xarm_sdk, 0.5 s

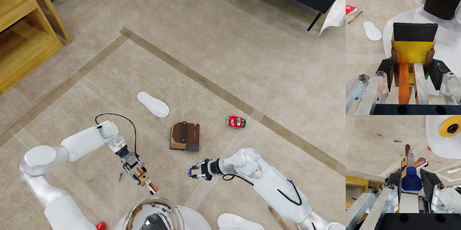R 290 -131 464, 0 65 -76, -100 1 0, 27. L 287 91 352, -68 -58 -45, -69 72 11, 44. Camera 80 -30 1531, 43 -2 -90, -1 -100 2
right.set_servo_cartesian([290.0, -130.6, 464.0, 179.8, 40.7, -90.6])
right.set_gripper_position(238)
left.set_servo_cartesian([287.2, 90.7, 352.2, 166.3, -62.2, -124.0])
left.set_gripper_position(391)

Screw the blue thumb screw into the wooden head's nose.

right.set_servo_cartesian([289.5, -129.3, 453.5, 179.8, 40.7, -90.5])
right.set_gripper_position(0)
left.set_servo_cartesian([287.2, 90.6, 352.2, 166.3, -62.2, -124.0])
left.set_gripper_position(0)
